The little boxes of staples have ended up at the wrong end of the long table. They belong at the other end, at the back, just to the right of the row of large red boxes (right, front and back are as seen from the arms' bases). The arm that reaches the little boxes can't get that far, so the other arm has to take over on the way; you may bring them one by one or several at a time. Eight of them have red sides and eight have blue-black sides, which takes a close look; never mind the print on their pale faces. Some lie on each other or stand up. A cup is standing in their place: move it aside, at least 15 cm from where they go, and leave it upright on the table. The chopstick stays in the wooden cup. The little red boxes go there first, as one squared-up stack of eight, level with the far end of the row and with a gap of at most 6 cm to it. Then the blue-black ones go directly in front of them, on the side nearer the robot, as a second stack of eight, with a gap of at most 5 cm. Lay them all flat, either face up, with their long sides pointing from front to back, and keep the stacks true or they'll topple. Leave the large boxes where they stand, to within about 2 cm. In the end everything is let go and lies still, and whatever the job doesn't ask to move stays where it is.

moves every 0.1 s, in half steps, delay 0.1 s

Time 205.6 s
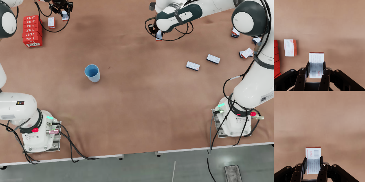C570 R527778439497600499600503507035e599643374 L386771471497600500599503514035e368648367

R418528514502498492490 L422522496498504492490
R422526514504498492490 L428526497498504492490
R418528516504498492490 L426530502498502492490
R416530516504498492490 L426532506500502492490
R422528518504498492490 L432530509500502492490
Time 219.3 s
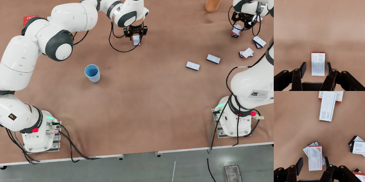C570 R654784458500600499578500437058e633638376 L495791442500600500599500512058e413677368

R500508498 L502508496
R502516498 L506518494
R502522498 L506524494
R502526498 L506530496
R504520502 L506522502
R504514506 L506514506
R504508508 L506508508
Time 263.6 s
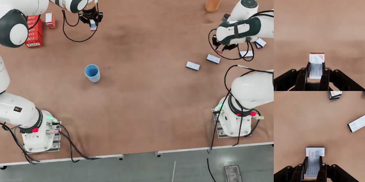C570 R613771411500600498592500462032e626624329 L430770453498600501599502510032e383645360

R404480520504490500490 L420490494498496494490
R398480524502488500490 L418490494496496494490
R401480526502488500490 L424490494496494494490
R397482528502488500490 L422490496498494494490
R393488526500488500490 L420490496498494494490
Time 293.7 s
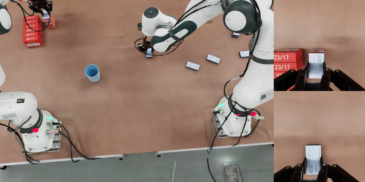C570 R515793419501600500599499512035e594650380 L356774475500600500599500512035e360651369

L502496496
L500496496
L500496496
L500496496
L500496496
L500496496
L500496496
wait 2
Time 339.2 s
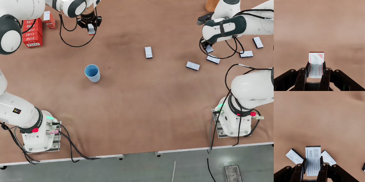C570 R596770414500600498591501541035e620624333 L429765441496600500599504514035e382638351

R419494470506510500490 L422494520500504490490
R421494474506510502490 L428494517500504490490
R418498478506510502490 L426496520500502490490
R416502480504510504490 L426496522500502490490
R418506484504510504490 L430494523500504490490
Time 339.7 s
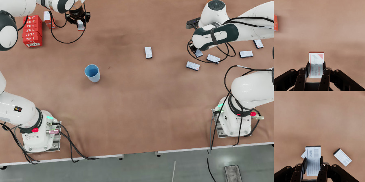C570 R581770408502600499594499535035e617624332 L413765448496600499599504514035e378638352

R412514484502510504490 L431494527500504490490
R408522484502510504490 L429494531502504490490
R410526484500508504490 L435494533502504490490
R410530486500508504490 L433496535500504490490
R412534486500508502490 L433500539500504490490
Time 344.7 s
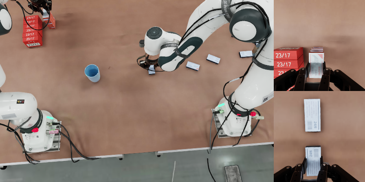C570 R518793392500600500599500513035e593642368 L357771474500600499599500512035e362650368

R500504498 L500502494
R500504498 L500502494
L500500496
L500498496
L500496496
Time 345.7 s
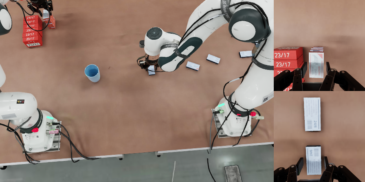C570 R518794392500600500599500513058e593642369 L357772474500600500599500512056e362650368

L500496496
L500498498
L500500498
hold
hold
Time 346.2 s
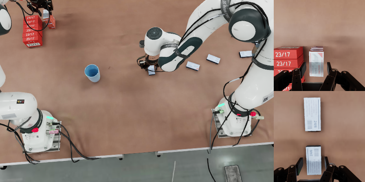C570 R518794392500600500599500513058e593642369 L357772474500600500599500512058e362649368

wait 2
R504474500 L500480500
R506448502 L502458500
R528428507 L508456498
R552414511 L514460494
R576412512 L520472490
R596420510 L542484481
R608428508 L563492475
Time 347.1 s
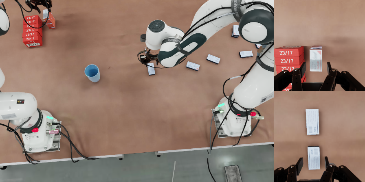C570 R519783395499600500599501512058e599636363 L358765474501600501599499512058e362647365

R612434506500496496500 L577496468
R616444506 L587496466
R618452508 L589496464
R612462508 L579496468
R612470510500496498500 L579496470
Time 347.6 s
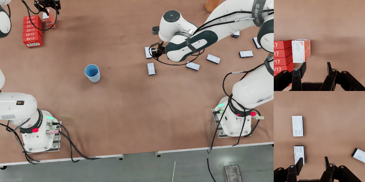C570 R535773399499600500599501513058e608629350 L373765468502600499599498512058e366644362

R614476510 L579498470
R610480512 L573498472
R612484514 L575498472
R614486514 L577498472
R608488512500496498500 L571496475502500506500
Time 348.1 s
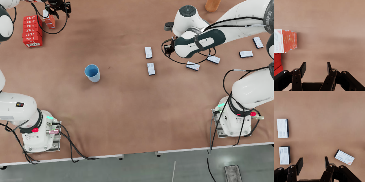C570 R551770403499600500599501514058e613626341 L389765463503600498599498513058e370642359

R610490512 L575496474502500506500
R610490512 L575496474504500506500
R604490510 L572498477504502506500
R606490512 L571498475504502506500
R608490512 L573498474504502508500
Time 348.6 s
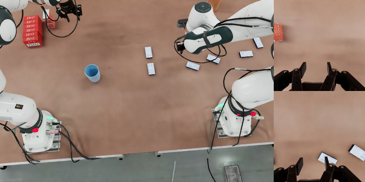C570 R568770408501600500599499515058e616625336 L405765457503600498599497513058e375641357

R602492510 L568498479504502508500
R602492510498498502500 L572498479504502508500
R604492510 L574498478504502508500
R598492508 L568498481504502508500
R600492508500496502500 L572498481504502508500
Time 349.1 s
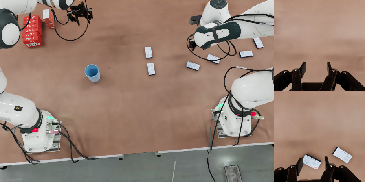C570 R585770412501600500599499516058e619624333 L421765451503600498599497513058e379640355

R602492508 L574498480504502508500
R598492508 L570498485504502508500
R602492508 L574502484504504508500
R604494510 L578504486504502508500
R600494508 L574506492504502508500
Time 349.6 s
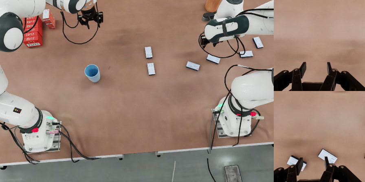C570 R601770417500600500599501516058e622624333 L436764444503600498599497513058e383640354

R604496510 L578510494504502506500
R604496510500494498500 L582514496504502506500
R598498510500494500500 L580518500504502506500
R598502512500494500500 L584524502504502508500
R600506514500494500500 L588528502504502508500
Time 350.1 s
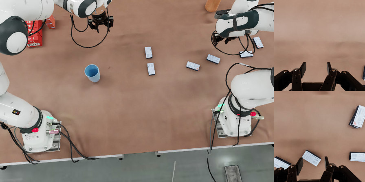C570 R618769420500600500599500516058e624624334 L450765437503600498599497513058e387641353

R594510518 L584528504504502508500
R594516522 L588532502504502506500
R597522526 L588534502504502506500
R593524526498494500500 L582534504504502506500
R595530526498494500500 L586536504504502506500
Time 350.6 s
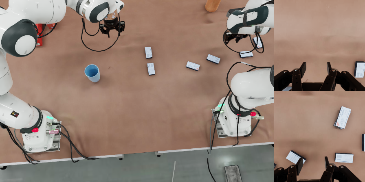C570 R633770423500600501599500517058e627624336 L464768433503600498599498513058e393644355

R597534526498494500500 L588540502504502506500
R593534526498494500500 L584540504504502506500
R595536526496494500500 L586542502506502508500
R597538526496494500500 L588542500506502508500
R593538524498494500500 L584540500504502508500
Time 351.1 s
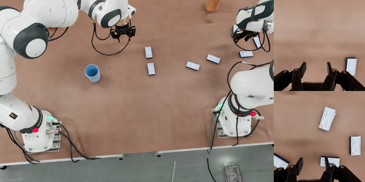C570 R650774428500600501598500518058e631625346 L480774427503600498599498513058e401651357

R595540524 L586540500504502506500
R595542524 L588542500504502506500
R589540524 L582540502504500506500
R589540524 L586542500504500508500
R587542526498496502500 L586542500506502508500
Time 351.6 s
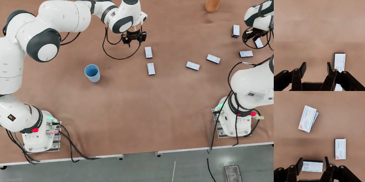C570 R664779431501600501598499520058e635628356 L494779423503600497599497512058e408657358

R583540524 L582542500506502508500
R558532519 L560534509506502508500
R550530517 L550532511506500508500
R542528515 L542530515506500506500
R540524513 L538528517506500506500
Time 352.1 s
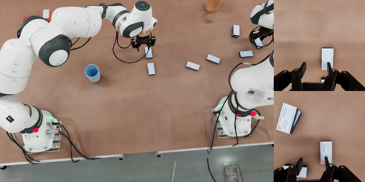C570 R678785435502600499598498521058e640633365 L507784418503600497599498512058e416666358

R538524511 L534528515506500508500
R534522509 L532526513506500508500
R528520507 L528524513506500508500
R524518508 L524522516508502508500
R520520506 L518524518508502508500
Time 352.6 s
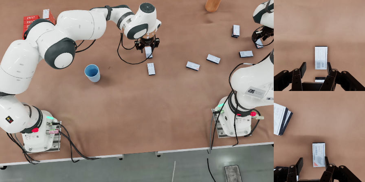C570 R684787437502600499598498521058e643635369 L512786417503600496599498512058e419671358

R516522504 L514528518508500508500
R514524504 L510530518506500508500
R510520502 L506526520506500508500
R508516502 L504522520508500506500
R506512502 L504516520508500506500
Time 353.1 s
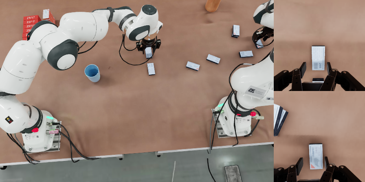C570 R685790437502600499598498521058e644637371 L514789417503600496599498512058e420673359

R506508502 L504512520508502506500
R506506502 L504512520508502506500
R506506500 L504512520508502506500
R504506500 L504512518506500506500
R502506500 L504510512504500504500
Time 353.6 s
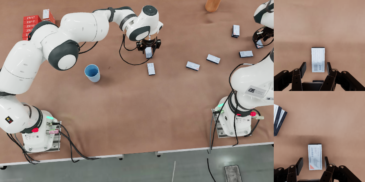C570 R686790437501600499598499521058e644637372 L514790418501600498599499512058e421675359

R498504502 L502506508
R496502502 L500500506
L498498502
L496496500
L496496498
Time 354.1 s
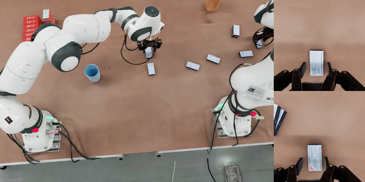C570 R686791437500600500598500522058e645638372 L515791419500600500599500512058e422677359

L498498498
L498498498
L498498498
L498498498
L498498498
L498498498
L498498498
L498498498
L498498498
L498498498
L498498498
L498498498
L496508498
L496518498
L496524498
L498530498
L500528500
L502524502
L504518504
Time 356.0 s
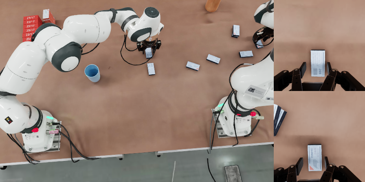C570 R686791437500600500598500522058e645638372 L514793419499600499599501512058e422678359

L506514504
L506512504
L504508504
L502504502
L502500502
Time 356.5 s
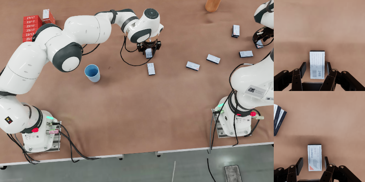C570 R686791437500600500598500522058e645638372 L514795419500600499599500512058e423679359

hold
L500498502500500500460
L500498502500500500460
L500498502500500500460
L500498500500500500460
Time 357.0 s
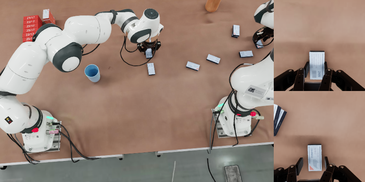C570 R686791437500600500598500522058e645638372 L514795419500600500599500512038e423679359

L500498500500500500466
L500498500500500500466
L500498500500500500466
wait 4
L496476502
L490452502
L454422509
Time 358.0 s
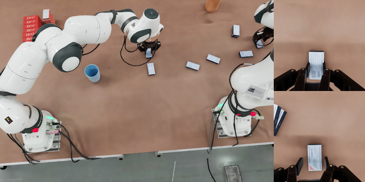C570 R686791437500600500598500522058e645638372 L514795419500600500599500512035e423679359

L416400512
L378394510
L354396507496502504490
L356416497494504504490
L370438487494504502490
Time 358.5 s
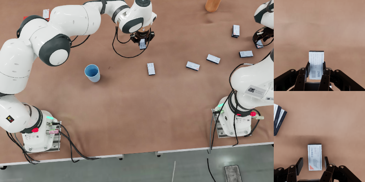C570 R686791437500600500598500522058e645638372 L502778427500600503599499514035e414664358

L392460480494504500490
L404474478494504498490
L408482482494504496490
L412486486494504496490
L408488490494504494490
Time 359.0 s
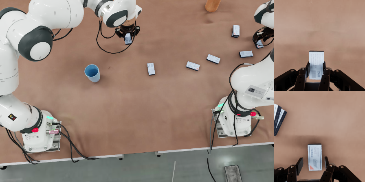C570 R686791437500600500598500522058e645638372 L482770429497600503599502514035e403651356

L406488490494504494490
L410488490494504494490
L410490488494502494490
L410492490494502492490
L414492490494502492490
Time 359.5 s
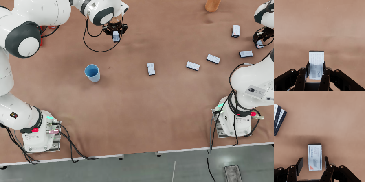C570 R686791437500600500598500522058e645638372 L466769432497600502599503513035e396646354

L410494492494502492490
L408492492494502494490
L414492492496502494490
L414492494496502494490
L414492494496502492490
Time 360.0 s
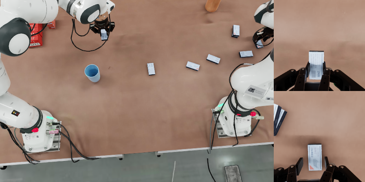C570 R686791437500600500598500522058e645638372 L447769435497600502599503513035e388641353

L418492494496502492490
L416492494496502492490
L414492494496502492490
L420494494496502492490
L418496496498502492490
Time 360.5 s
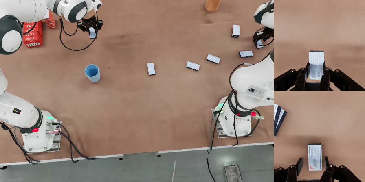C570 R686791437500600500598500522058e645638372 L430769438497600501599503513035e382638351

L416498496498502492490
L422500496498502492490
L420502496498502492490
L420504498498502492490
L424506498498502492490
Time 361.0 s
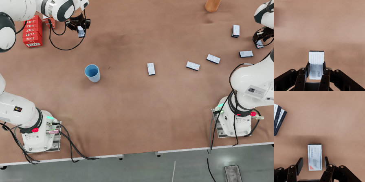C570 R686791437500600500598500522058e645638372 L413771441497600501599503513035e377637351

L422510500498502492490
L422512500498502492490
L426514500498502492490
L426518502498502492490
L426524504500502492490
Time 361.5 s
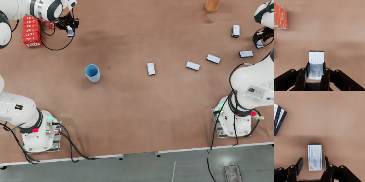C570 R686791437500600500598500522058e645638372 L396773444497600500599503513035e373637352

L430526503500502492490
L430532505500500492490
L428538507498500492490
L432538509498502492490
L430540511498502492490
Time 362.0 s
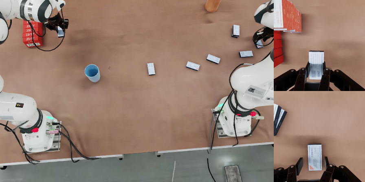C570 R686791437500600500598500522058e645638372 L380777446497600500599503513035e369638354

L428540515500502492490
L432536517500500494490
L438536519500500494490
L450534521500502494490
L462532521500502492490
